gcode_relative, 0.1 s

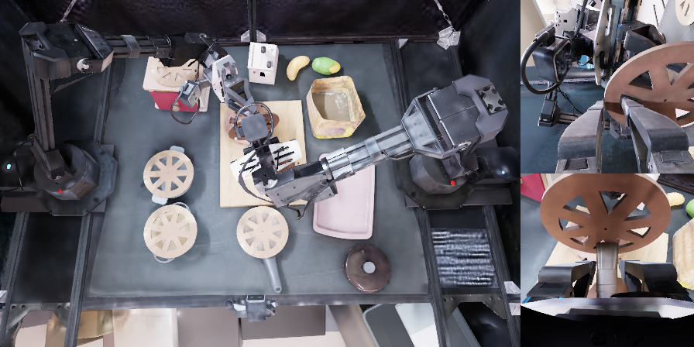R 41 -17 126, 75 13 -65, 29 -95 14, 24. L 82 0 202, -86 -52 1, -1 0 -100, 17. Camera -282 -15 874, 32 0 -95, -2 -100 -1

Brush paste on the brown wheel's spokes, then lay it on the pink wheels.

T1 G91 G1 X-1.3 Y5.7 Z1.3 A0.6 B0.2 C-0.1 S0.0
T2 G91 G1 X0.0 Y0.0 Z0.0 A0.0 B0.0 C0.0 S0.0
